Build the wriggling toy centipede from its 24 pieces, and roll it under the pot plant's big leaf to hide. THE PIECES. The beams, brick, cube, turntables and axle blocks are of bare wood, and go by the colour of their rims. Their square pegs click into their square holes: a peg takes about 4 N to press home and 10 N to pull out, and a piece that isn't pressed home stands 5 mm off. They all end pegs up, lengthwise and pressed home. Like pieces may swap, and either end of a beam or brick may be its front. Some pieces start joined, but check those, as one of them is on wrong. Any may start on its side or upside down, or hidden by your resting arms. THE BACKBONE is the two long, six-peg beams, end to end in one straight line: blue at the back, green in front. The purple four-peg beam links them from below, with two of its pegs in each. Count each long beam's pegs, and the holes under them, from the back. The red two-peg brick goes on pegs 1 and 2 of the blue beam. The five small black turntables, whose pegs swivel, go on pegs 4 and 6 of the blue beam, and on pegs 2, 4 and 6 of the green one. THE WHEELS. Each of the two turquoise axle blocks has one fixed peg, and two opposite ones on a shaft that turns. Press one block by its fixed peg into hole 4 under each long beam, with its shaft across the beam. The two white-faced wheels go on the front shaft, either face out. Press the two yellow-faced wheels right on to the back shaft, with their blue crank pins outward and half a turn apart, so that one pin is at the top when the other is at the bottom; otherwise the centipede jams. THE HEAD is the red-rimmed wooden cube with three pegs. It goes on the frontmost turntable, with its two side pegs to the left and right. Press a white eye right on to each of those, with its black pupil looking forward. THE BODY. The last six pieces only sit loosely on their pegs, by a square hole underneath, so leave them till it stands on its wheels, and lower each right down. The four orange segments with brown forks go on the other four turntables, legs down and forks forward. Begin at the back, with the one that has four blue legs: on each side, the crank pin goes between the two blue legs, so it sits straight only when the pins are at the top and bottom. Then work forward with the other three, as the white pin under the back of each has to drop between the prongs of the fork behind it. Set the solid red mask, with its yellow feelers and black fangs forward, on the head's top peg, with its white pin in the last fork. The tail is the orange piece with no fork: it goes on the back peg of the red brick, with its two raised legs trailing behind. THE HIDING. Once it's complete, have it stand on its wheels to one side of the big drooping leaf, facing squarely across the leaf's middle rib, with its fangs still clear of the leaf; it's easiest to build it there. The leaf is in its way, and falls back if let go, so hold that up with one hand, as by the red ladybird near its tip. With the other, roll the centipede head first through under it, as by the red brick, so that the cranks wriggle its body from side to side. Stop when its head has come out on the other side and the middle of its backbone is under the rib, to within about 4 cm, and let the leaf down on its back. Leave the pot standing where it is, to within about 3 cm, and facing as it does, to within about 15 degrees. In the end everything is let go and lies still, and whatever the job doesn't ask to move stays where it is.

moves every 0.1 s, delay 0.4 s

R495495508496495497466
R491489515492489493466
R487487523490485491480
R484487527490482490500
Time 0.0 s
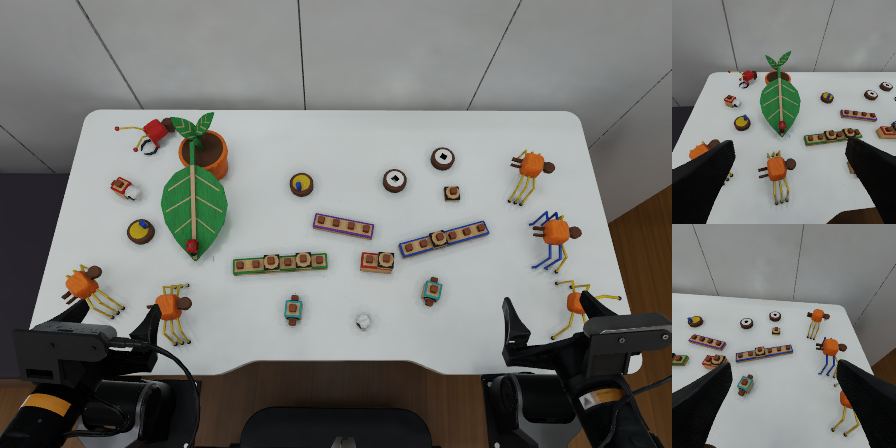C567 R573644282496547588600497506100 L427646277507550586600497493099

R483492529491482490500
R482496529491482490500
R480500529491482490500
R479503529491481491500
R478507529492481491500
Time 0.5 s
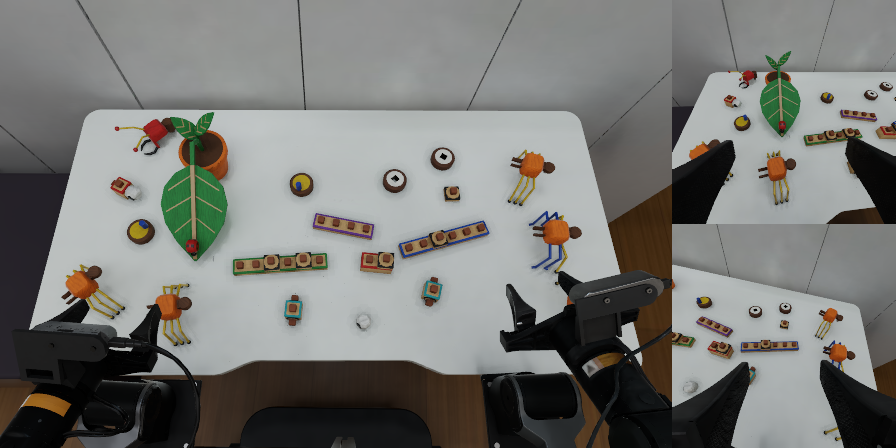C567 R569643290486561578596489525066 L427646277507550586600497493099

R478510529492481491500
R476513528492481492500
R475516527492481492500
R474520525492480492500
R473522523493480493500
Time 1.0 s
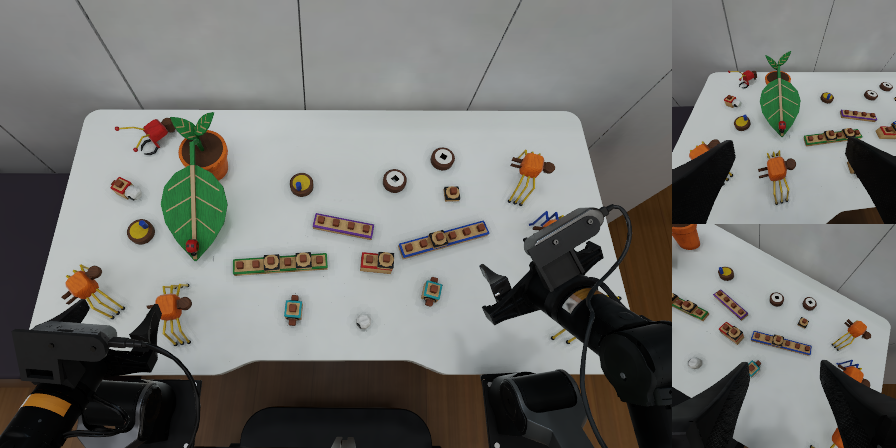C567 R560647300477575562584483551066 L427646277507550586600497493099

R472525521493480493500
R472527520493480493500
R480518515496486496500
R481519512496486496500
R478523512495485496500
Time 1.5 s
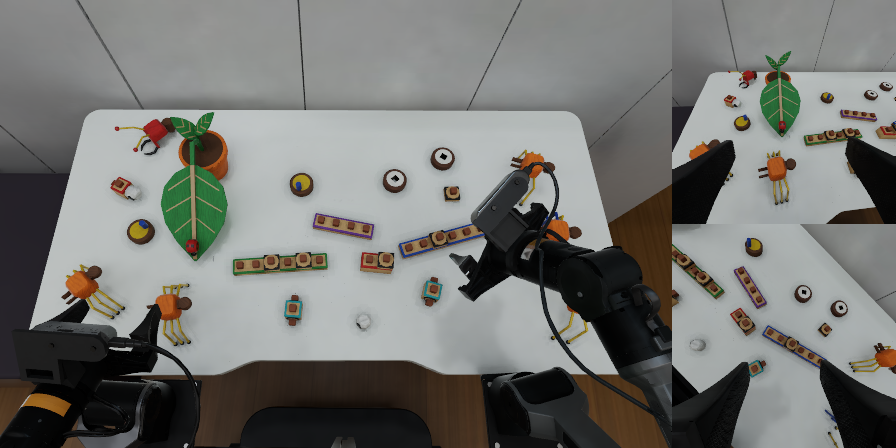C567 R550657308472585544565484574066 L427646277507550586600497493099

R481519510496487497500
R480523509495487496500
R479526508495485496500
R481523507496487497500
R481525505496487497500
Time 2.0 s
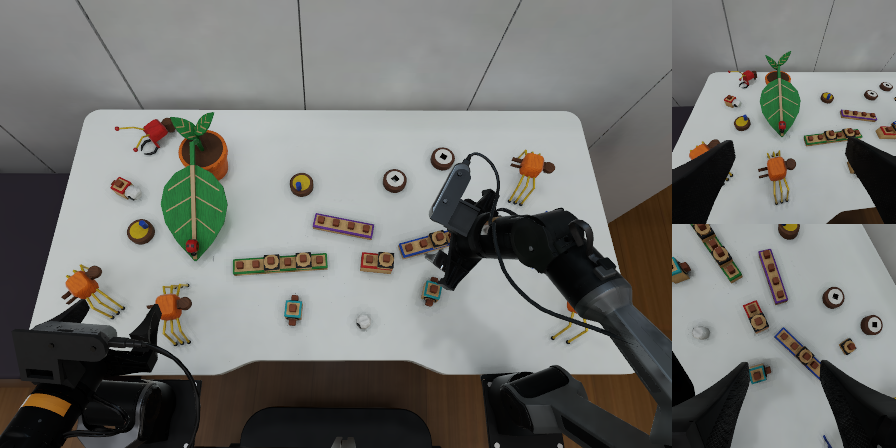C567 R543668311471592528547488587066 L427646277507550586600497493099

R481526504496487497500
R481526504495487497500
R484523503496488498500
R487518502497490498500
R489515502498492499500
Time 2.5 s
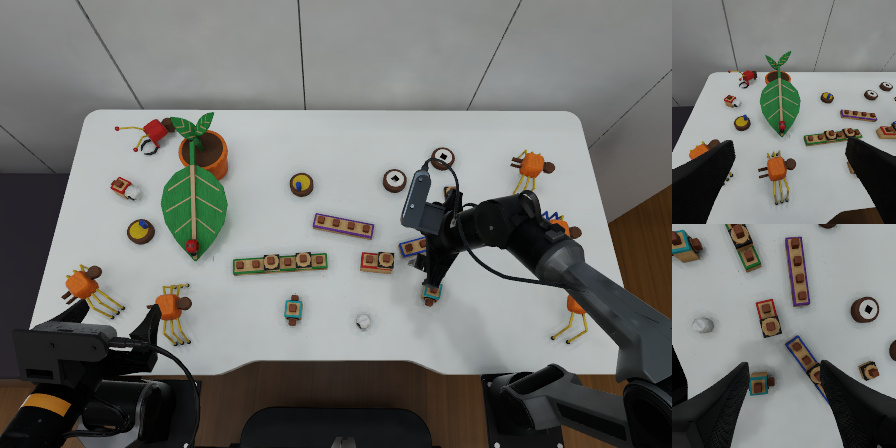C567 R536679312473595515531494595066 L427646277507550586600497493099

R490512502499494499500
R491510502499495500500
R492508502499496500500
R493507503499496500500
R493507503499496500500
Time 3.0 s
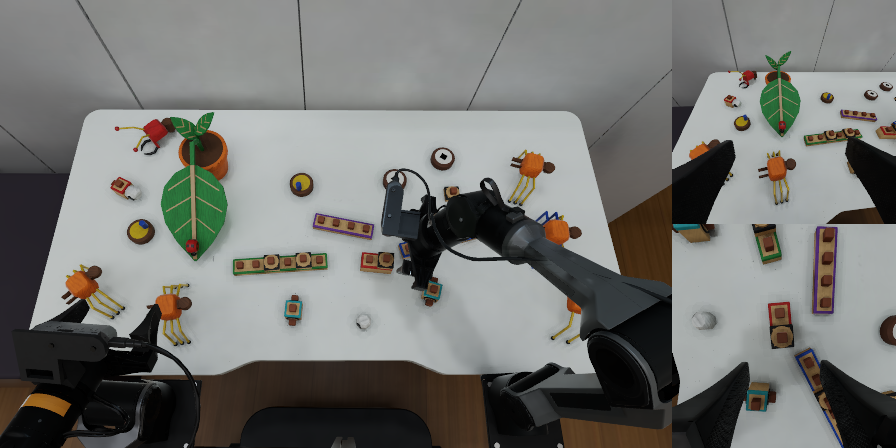C567 R532688311475597506519499598066 L427646277507550586600497493099

R493507502499496500500
R494505502500497500500
R495502502
R496500503
R497500503
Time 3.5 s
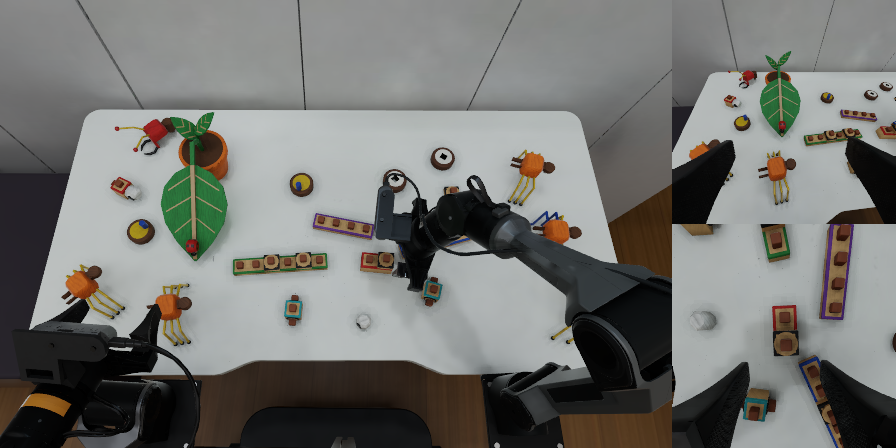C567 R530691311475597502514501599066 L427646277507550586600497493099

R498500503
R498500503
R497500503
R498500503
R498500503
R498500503
R498500503
R498500503
R498499502
R498499502
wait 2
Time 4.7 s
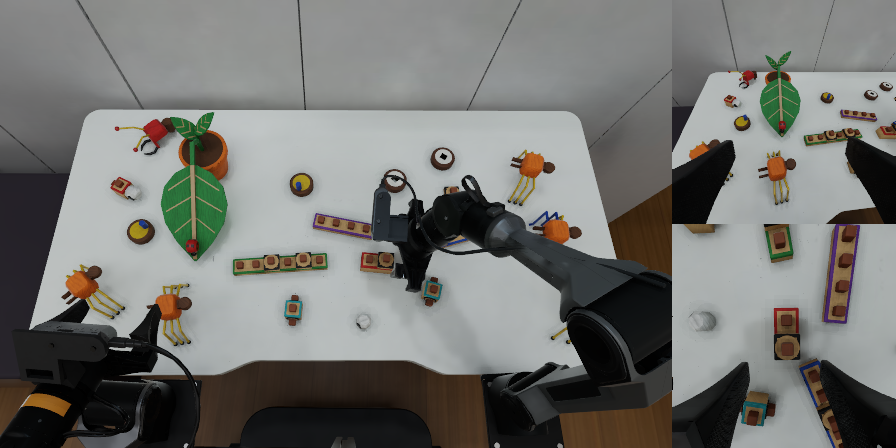C567 R529692311476597502512501599066 L427646277507550586600497493099

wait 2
R496508500
R493514500499499501500
R494514500
R495514499
R497513498
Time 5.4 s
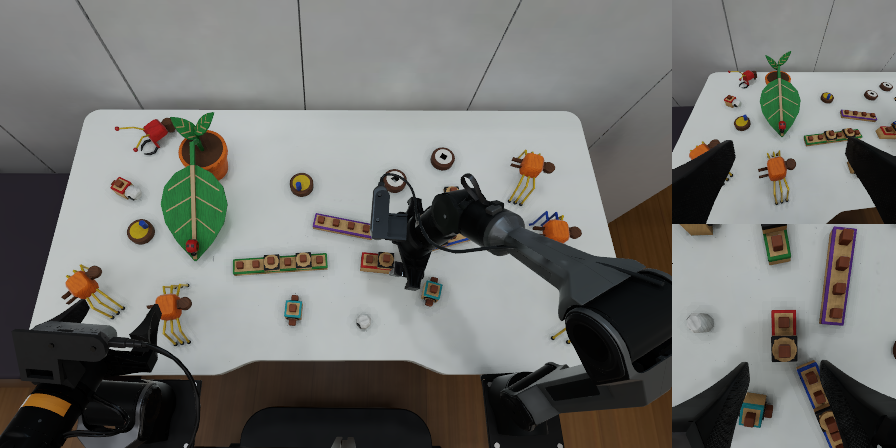C567 R529692312475597502512501599066 L427646277507550586600497493099

R498513497
R500510496
R500509496
R500510496
R500511496
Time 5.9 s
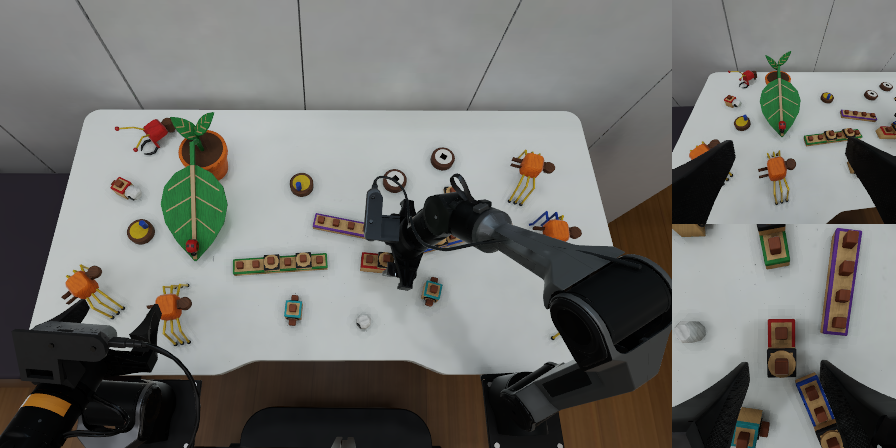C567 R526697313474596503512501599066 L427646277507550586600497493099

R500512495
R501509495
R502506495
R502504495
R503503495
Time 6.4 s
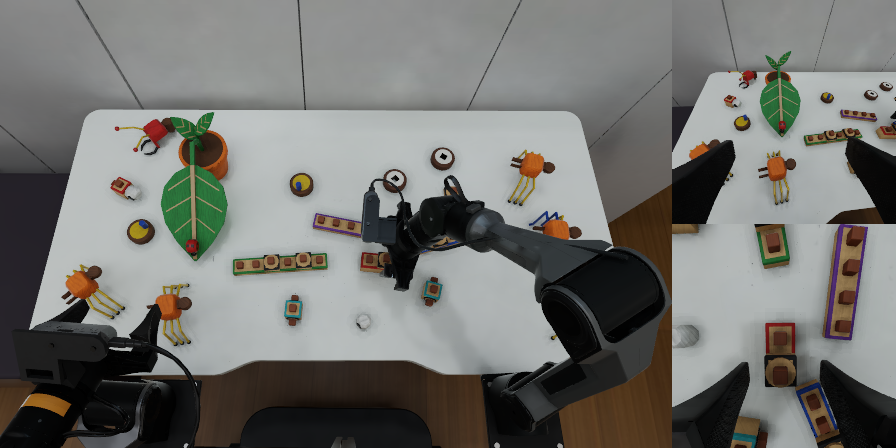C567 R525700313474596503512500599066 L427646277507550586600497493099

R503504495
R503504495
R503503495
R503503495
R503503495
R503503495
R503503495
R502503495
R501502497
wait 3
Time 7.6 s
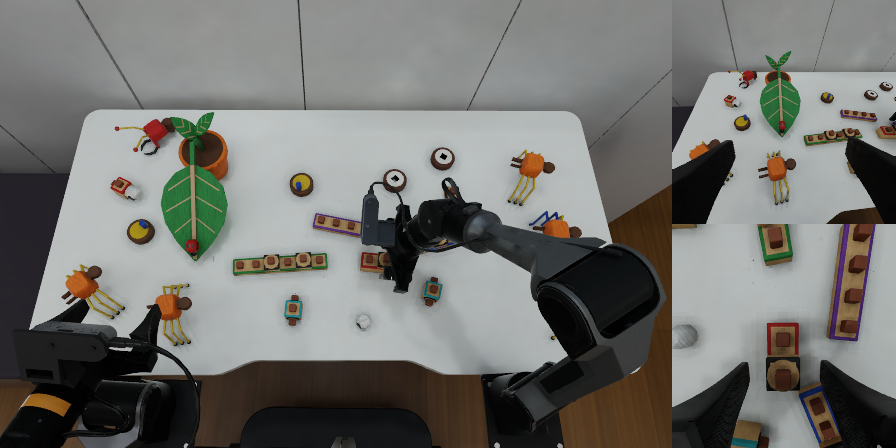C567 R525701312474597502512501599066 L427646277507550586600497493099

R500500500500501500460
R500500500500501500460
R500500500500501500460
R500500499500500500468
R500500499500500500471
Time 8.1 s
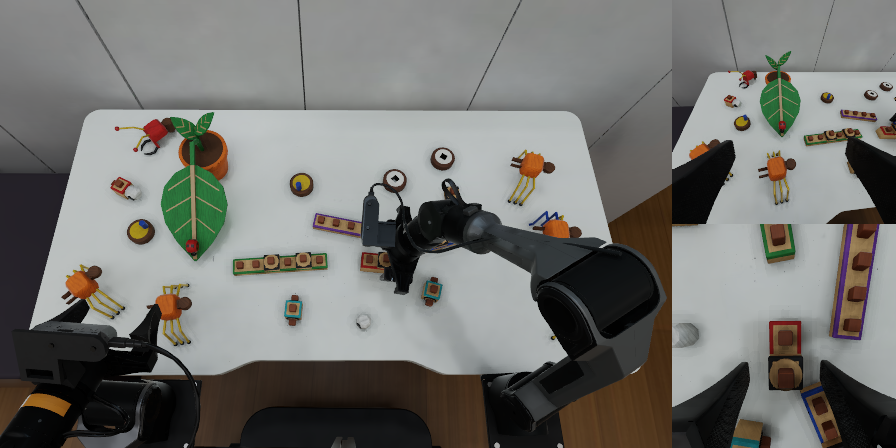C567 R525701312474597502511501599052 L427646277507550586600497493099

R500500499500500500471
R500500499500500500471
hold
hold
hold
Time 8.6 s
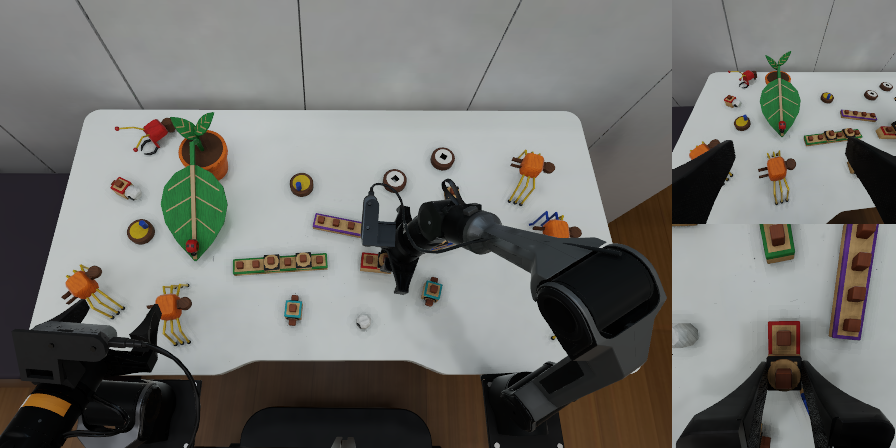C567 R525702312474597502512501599030 L427646277507550586600497493099

hold
R500485499500502501490 L507499502497502495462
R500470499499504501490 L513498504495503491462
R500458498497510503490 L519496506492504487477
R499453499496516505490 L522495506490504484500
R499455500496520507490 L523494507490503483500
R499458500495522508490 L523494507490503483500
R499463500495522508490 L523494507489503483500
R498465500494523509490 L523493507489502483500
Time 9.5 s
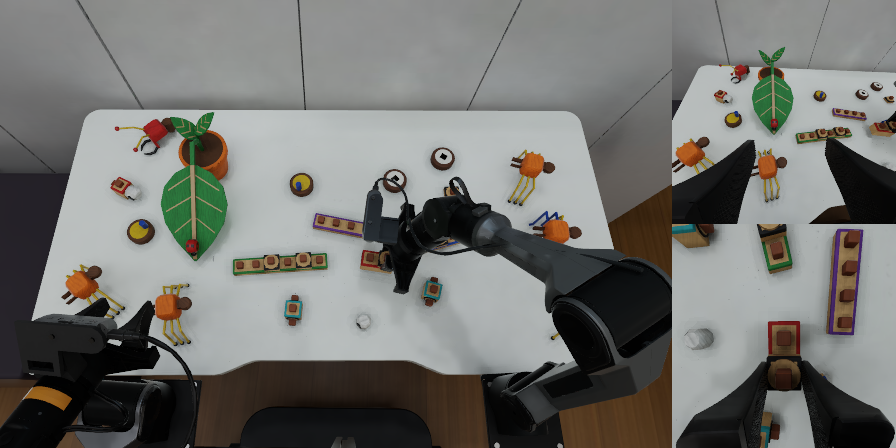C567 R525692311472596502521505598030 L431645279515555582599487491062

R497468500493523509490 L522492507489501483500
R497469500493523510490 L522492508489501484500
R497471500493522510490 L522492508489501484500
R496472500492522510490 L522492508489501484500
R496475499492522510490 L522492508488501484500
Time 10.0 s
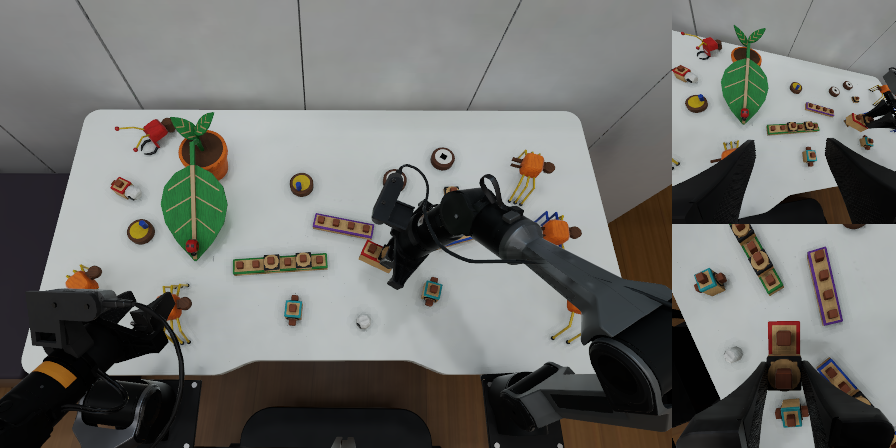C567 R524680309464593503548516586030 L439644281530562573593465491062

R496476499491522510490 L522491508488500484500
R496477500491521510490 L522491509488500484500
R497480499490521510490 L522491509488500485500
R497481499490521510490 L521492509487500485500
R497482499490521510490 L521492509487499485500
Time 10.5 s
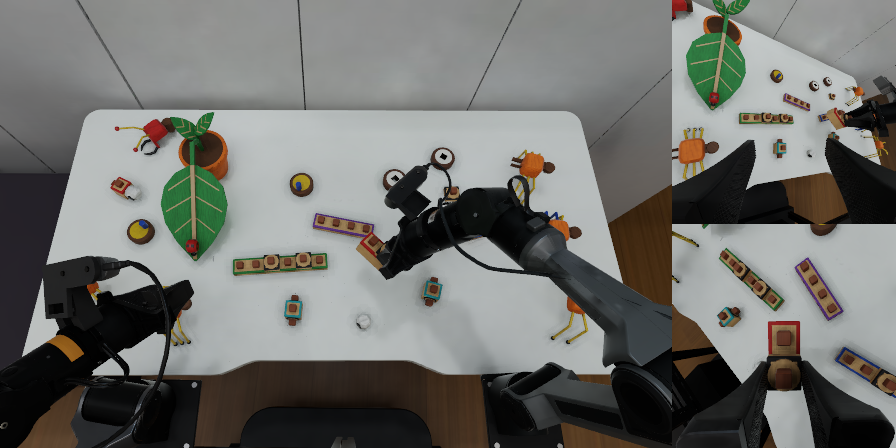C567 R522672308455589505569531566030 L447641283543565562585447497062

R496483499489520511490 L521493509486499486500
R496483499489520511490 L521494509486499486500
R496484500488520511490 L521493510486499486500
R497484500488520510490 L521493511486499486500
R497485501488520510490 L522492511486499486500
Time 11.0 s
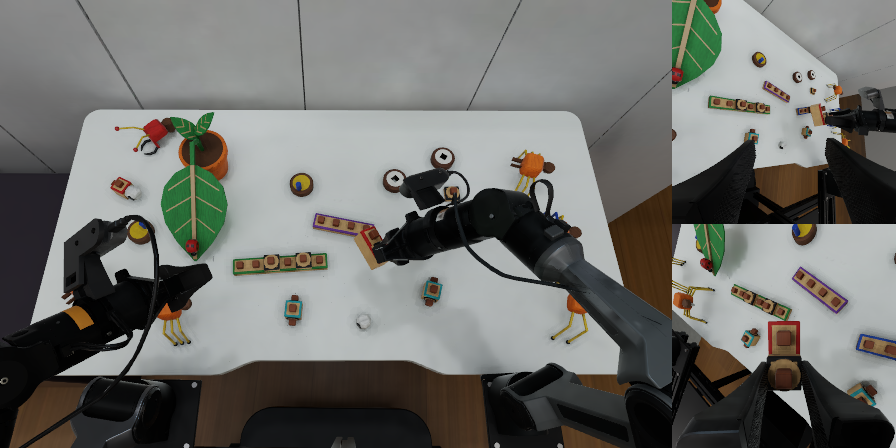C567 R520666307446584507579548538030 L455639286555566551573432508062

R497485502488520511490 L522493511485499487500
R497485503488520511490 L522494511485498487500
R497485504489520511490 L521494512485498487500
R497485505489520511490 L521495512485498487500
R497486506489519511490 L522495513485498488500
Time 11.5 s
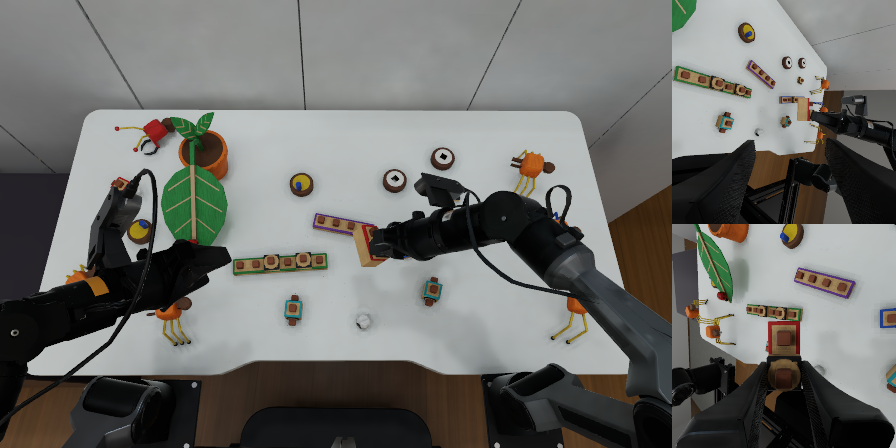C567 R519662306438578509579562507030 L463637290566564540561424523062

R498486507488519511490 L522495513485498488500
R498486507488519511490 L522496513485497488500
R499486508488519512490 L522497514485497488500
R499487508488519512490 L522498514484497488500
R499487508488519512490 L522499515484497489500
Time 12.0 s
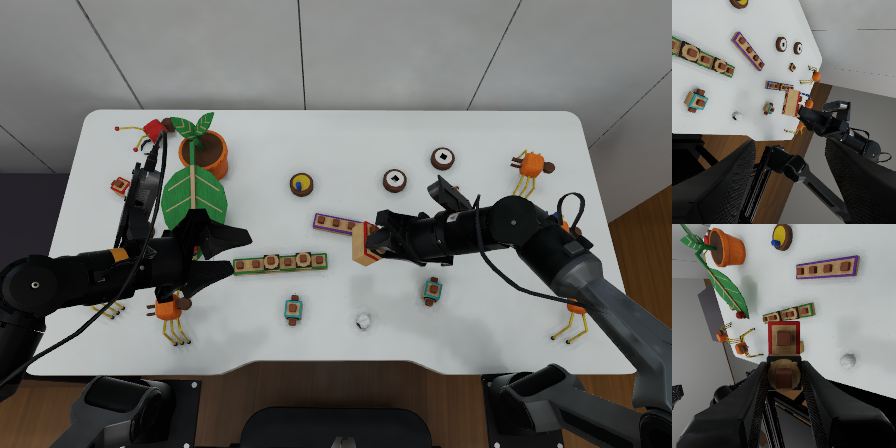C567 R517659307431572512568569475030 L471636295574560529548422539062

R499487508488519512490 L523499515484497489500
R500487509488519512490 L523501515484497490500
R500488509488518512490 L523501515484497490500
R501488509487518512490 L523503516483497490500
R501488509487518512490 L524505516483496490500
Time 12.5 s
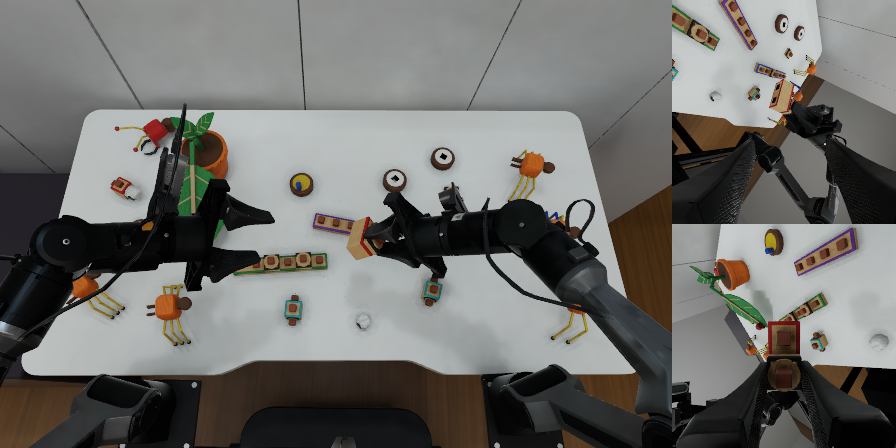C567 R516656308426565517548570446030 L479636300581555519536426558062

R502488509487518512490 L525508517483496490500
R502488510487517512490 L525510517483496491500
R503489509488516512490 L524512516484496492500
R503489508490514511490 L522512513486496494500
R503490507492512509490 L519510511488497495500
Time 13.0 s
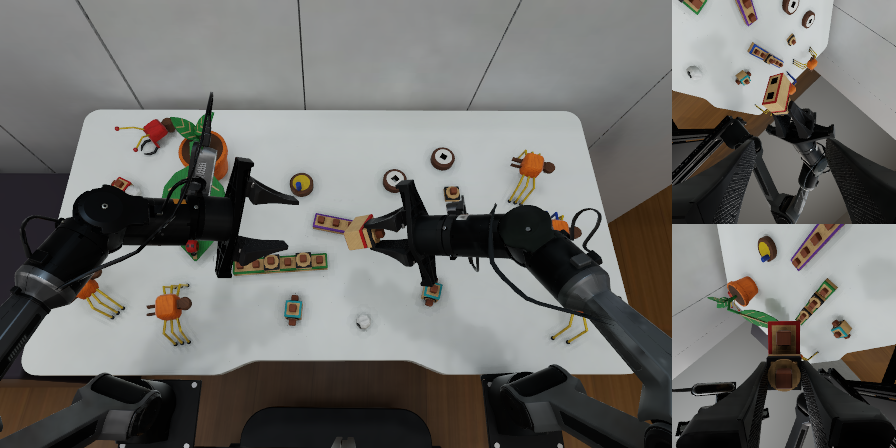C567 R516654310422558524523561424030 L487639306587548512525437574062

R502491506495508506490 L513506508491497496500
R502492505496507505490 L512505505494498497500
R502492504497506505490 L512504503496499497500
R502492504497506505490 L512504502497499498500
R502491504497505505490 L511504502497500498500
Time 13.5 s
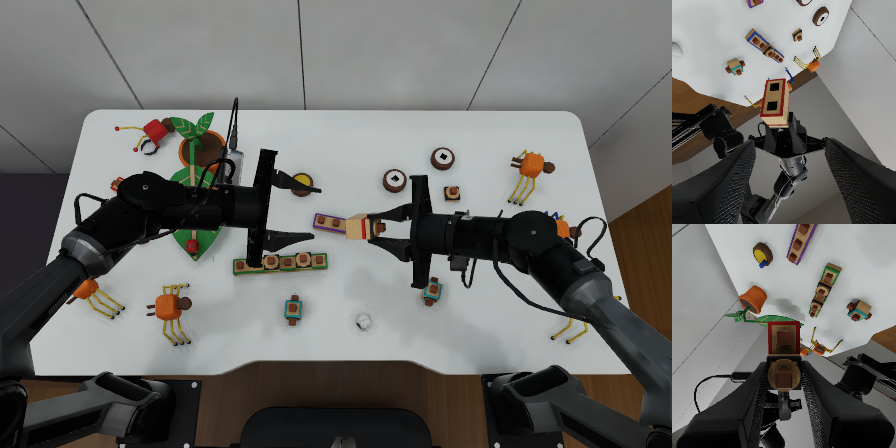C567 R516653312420553529501550413030 L495644312589544509517449584062

R502491504497505505490 L510504502
R502491504497505505490 L510504503
R502492503498505505490 L510504502
R502492504499503504490 L508502502
R502493504501502503490 L505501501
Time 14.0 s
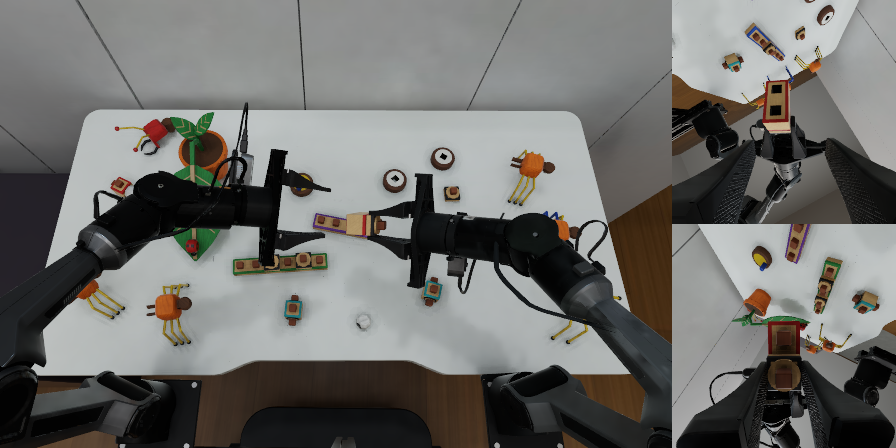C567 R516653313420551532493544411030 L498645312590543508515452587062

R502493503 L504500501
R501493502 L503500501
R501494502 L503500500
R501493502 L503500500
R501493502 L503499500
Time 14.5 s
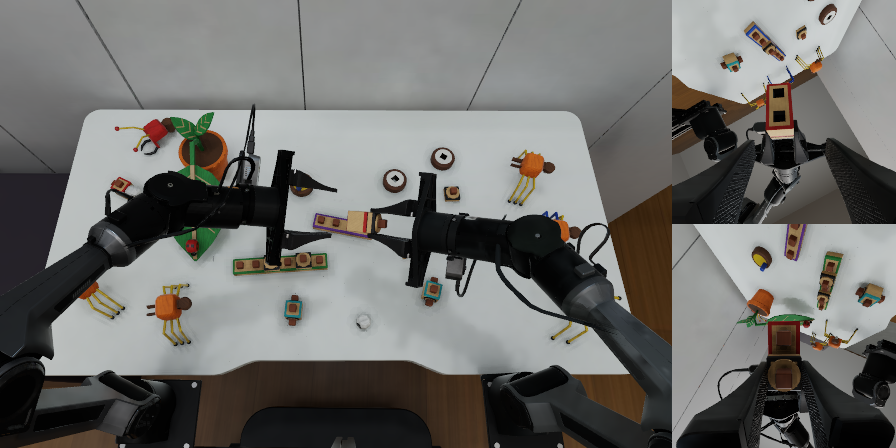C567 R516652313420549533488541410030 L500647313590543508515452587062

R502493502 L503500500
R502493502 L503500500
R501493502 L503500500
R501493502 L503500500
R501493502 L503500500
R501493502 L502500500
R501493502
R501493502
R501494502
R500495502
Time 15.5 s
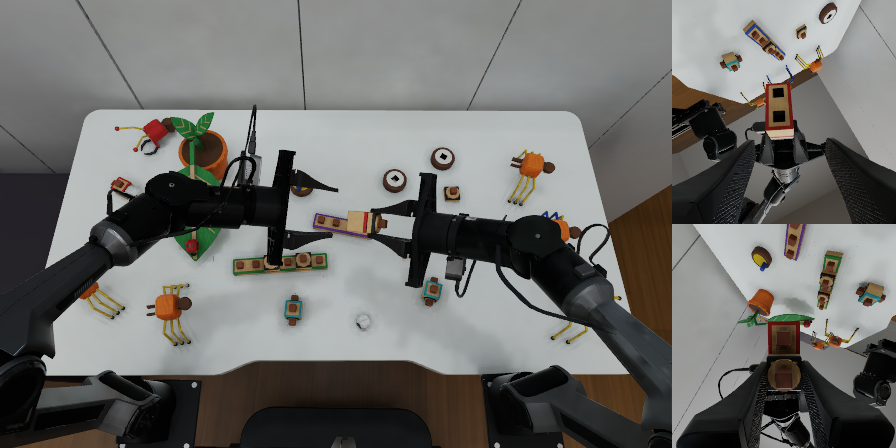C567 R517652313420549533488541410030 L500647313590542508515453587062

R500496501
R499496500
R499496500
R499496500
R499496500
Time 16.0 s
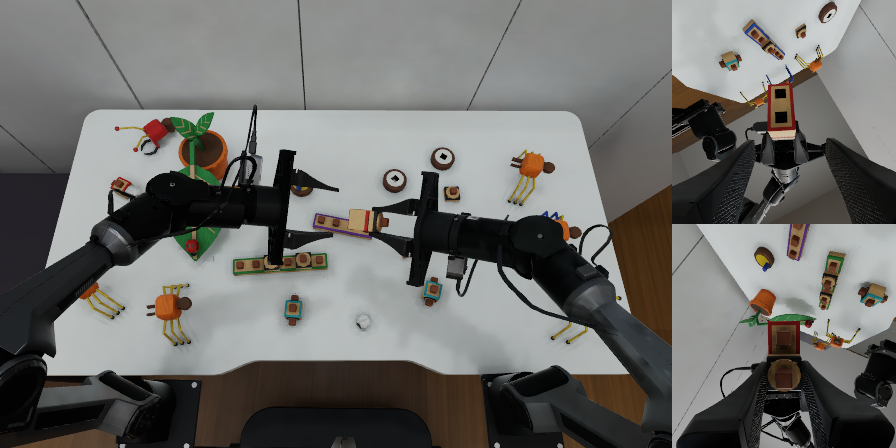C567 R517652314420549534487542410030 L500647313590542508514452587062

R499496500
R499496500
R499496500
R499497500 L505503499498499499500
R499497500 L509506499
R499498501 L511508499497498499500
L511511500497497500500
L511511501498497500500
L511512501
L507509501
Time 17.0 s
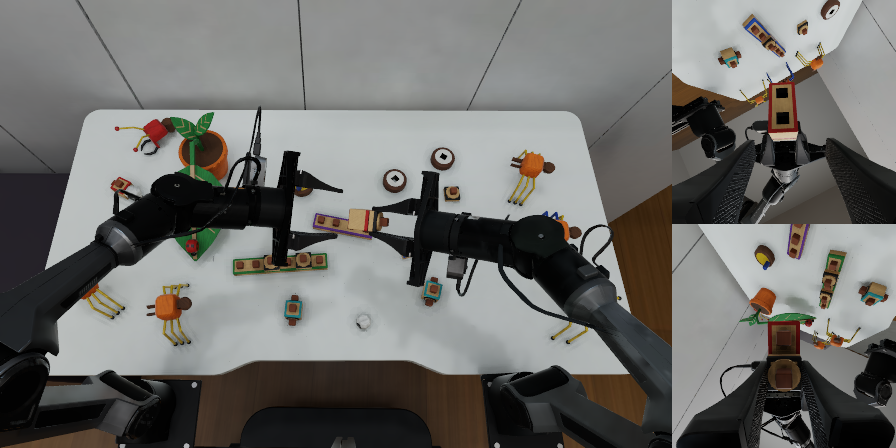C567 R517651314419548534488542410030 L503647313591541507514453587062

L506508501
L505508501
L506507501
L506506501
L507505502
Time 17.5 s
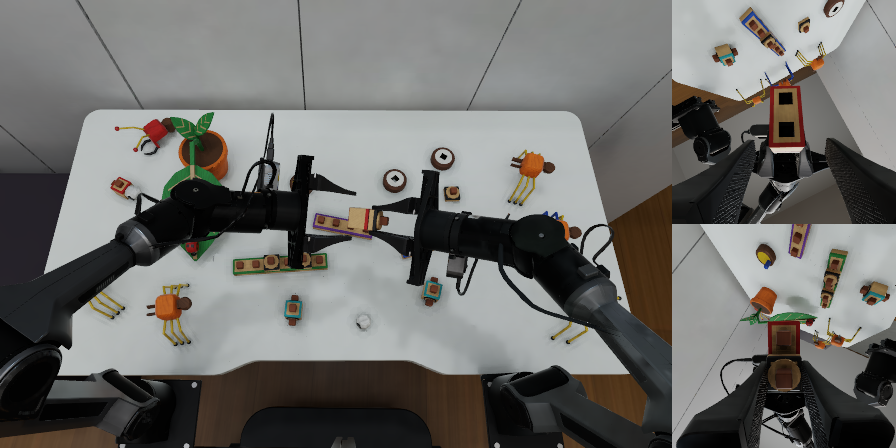C567 R517651314419548534487543410030 L508649313591540508512455588062

L507505503
L505503503
L502502502
L500501502
L499500502
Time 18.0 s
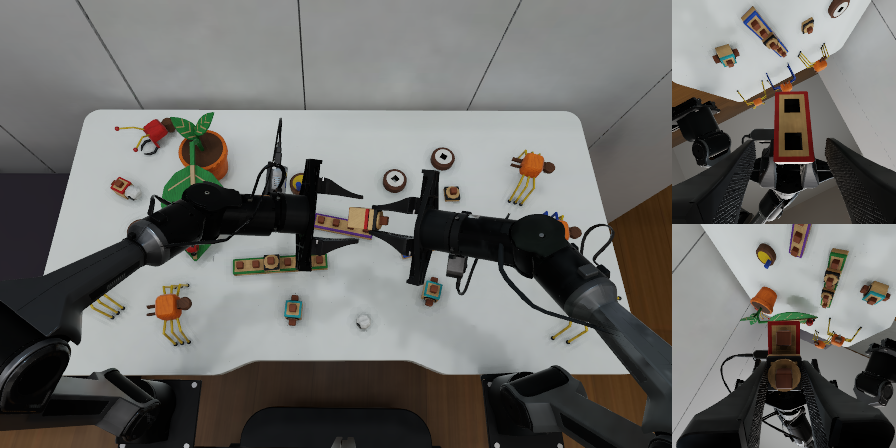C567 R517651314419548534487543410030 L511652313591541508512455589062

L499501502
L499501502
L499501502
L499501502
L499501502
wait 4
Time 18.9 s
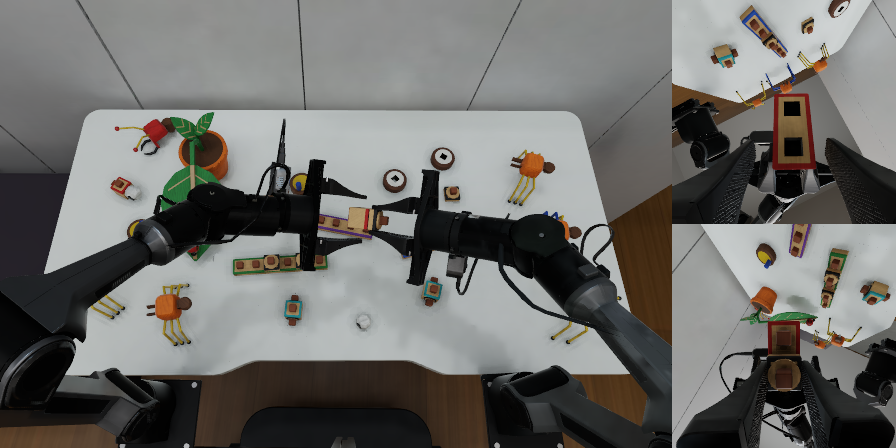C567 R517651314419548534487543410030 L511652313591541509512455589062

hold
L499498500
L498496501501500501500
L498496501
L499497500
L499497500
L499497500
L499497499
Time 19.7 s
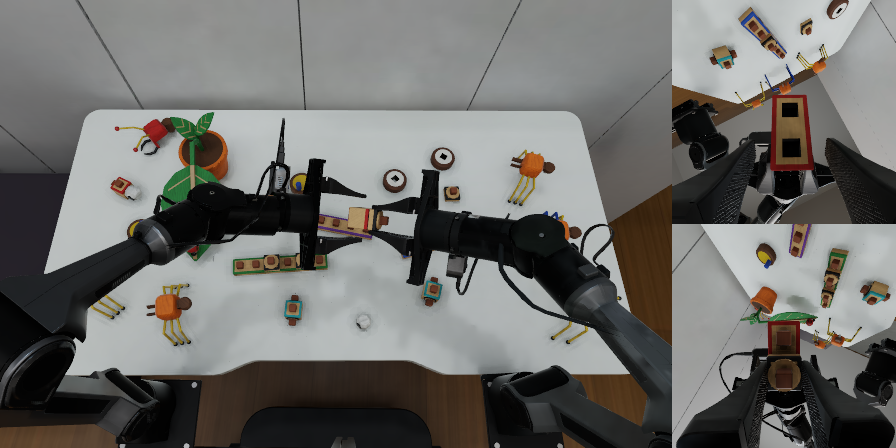C567 R517651314419548534487543410030 L511652314591541509512455589062

L499498499
L499498499
L499498499
L499498499
L499498499
L499498499
L499498499
L499497499
L499497499
L499497499
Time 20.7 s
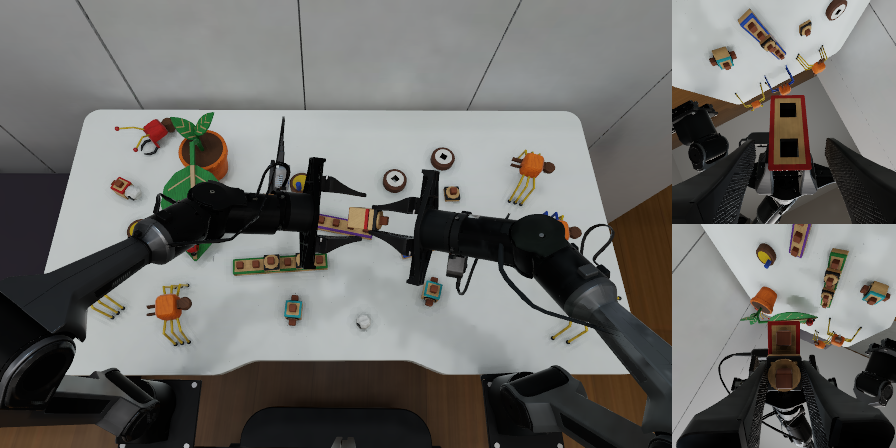C567 R517651314419548534487543410030 L511652314590542509512455589062

L499497500
L499497500
L499497500
L499497500
L499497500
L499497500
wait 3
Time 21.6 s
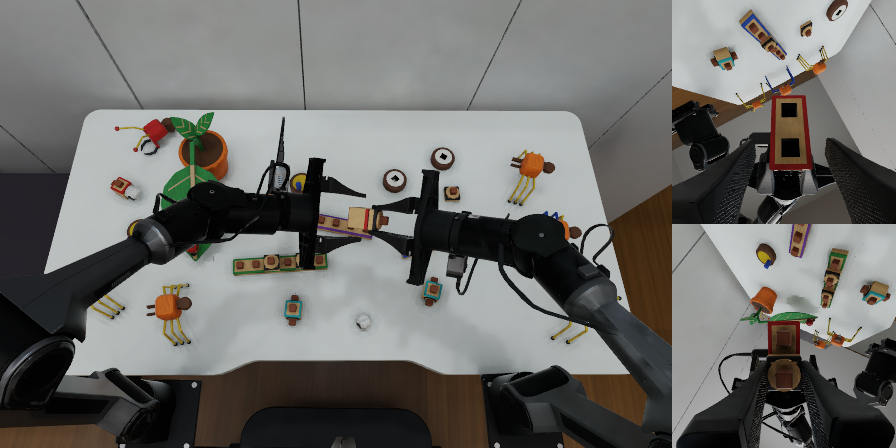C567 R517651314419548534487543410030 L511652314590542509512455588062

hold
L500500500500500500460
L500500500500500500460
L500500500500500500460
L500500500500500500470
L500500500500500500470
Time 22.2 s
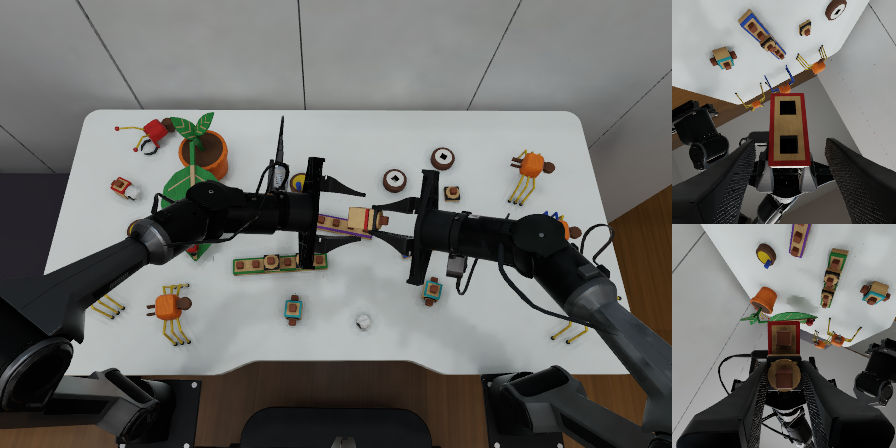C567 R517651314419548534487543410030 L511652314590542509512455588048

L500500500500500500470
hold
hold
hold
hold
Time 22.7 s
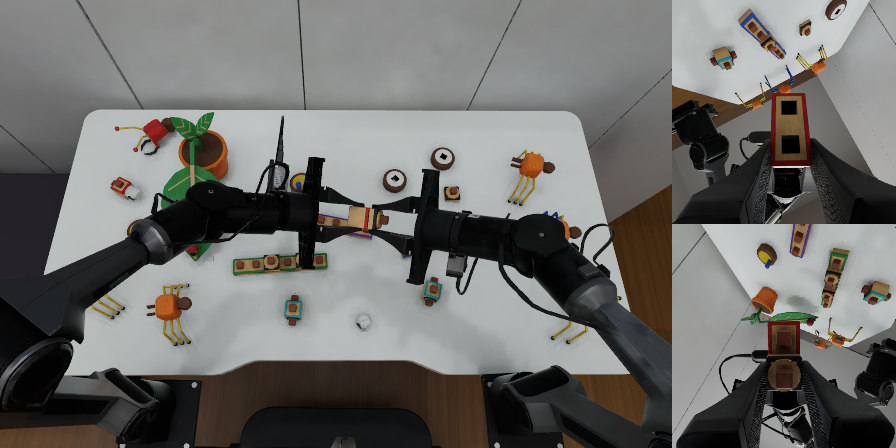C567 R517651314419548534487543411030 L511652314590542509512455588031

R504499500500501499490 L496504504500498501490
R508498501 L492509509500496503490
R507498501 L492508508500497503490
R510498502502502499490 L490511511500496504490
R512497503503503498490 L487513513500495505490
R513497504503504498490 L486515516501494505490
R513498505503504498490 L486516516500493505490
R513498506503504498490 L484518518501492506490
R515498506504505497490 L482520520501492507490
R516497507504505497490 L480522522501491507490
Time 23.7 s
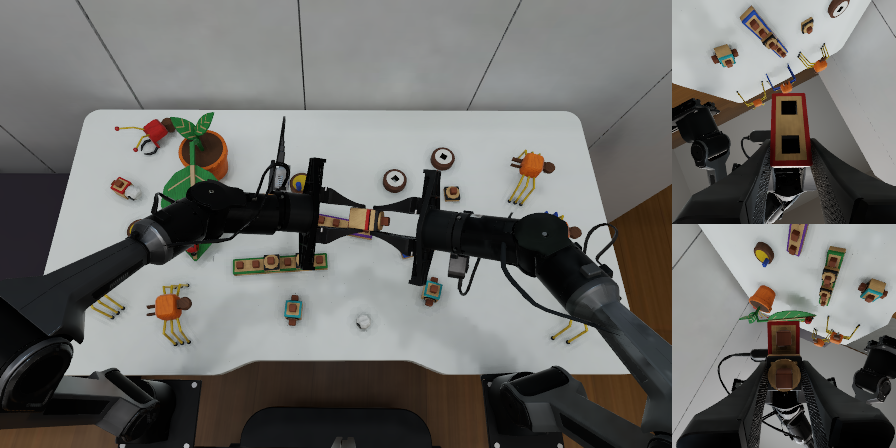C567 R517650313418548533488541410030 L511651313591541508513455589031

R517497508504506497490 L478523524501490508490
R517497508504506497490 L476524526501489508490
R516497508504506497490 L476524526501489508490
R516497508504506497490 L476524526501489508490
R516497508504506497490 L476525527501489508490
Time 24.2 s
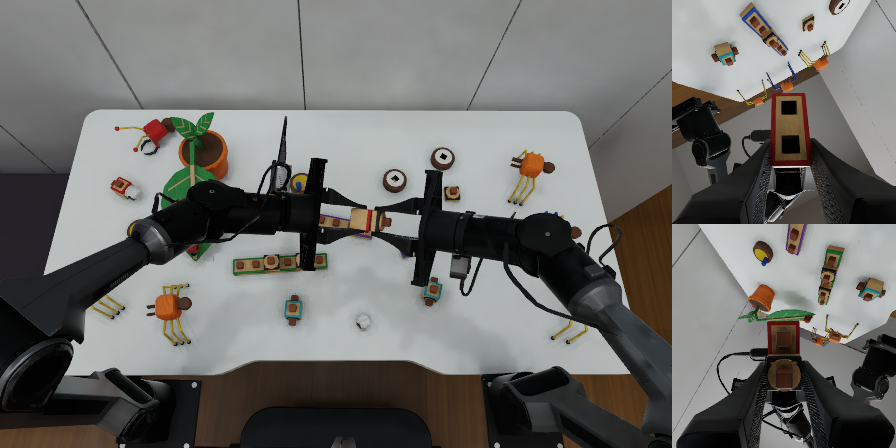C567 R518650313418548532488541409030 L512651312591541507513455588031

R516497509504506497490 L476525527501489508490
R515497509504506497490 L475525527501489508490
R515498509504506497490 L475525527501489508490
R515498509504506497490 L475525527501489508490
R515497509504506497490 L475525527501489508490
